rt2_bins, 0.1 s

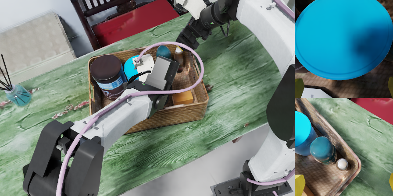R 446 -204 229, 54 38 -75, 66 -75 9, 94. L 390 -38 105, 73 6 -69, 1 -100 -8, 94. Camera -6 -1 710, 49 -4 -87, -28 -95 -11

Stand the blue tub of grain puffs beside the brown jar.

0 128 128 128 128 128 128 0 125 130 139 126 129 113 0
